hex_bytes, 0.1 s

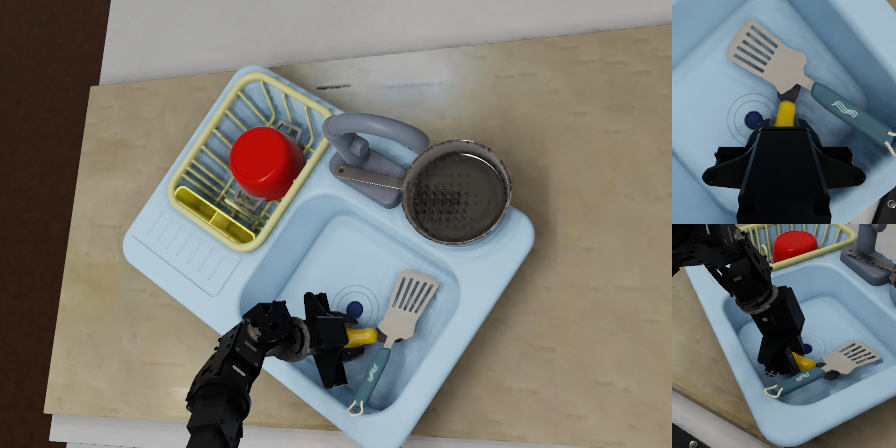R -231 762 84, 29 95 10, 24 3 -97, 27. Camera 799, -29 92 26, 95 31 0

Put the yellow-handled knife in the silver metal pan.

7BC7A37CD7F6801823FFF
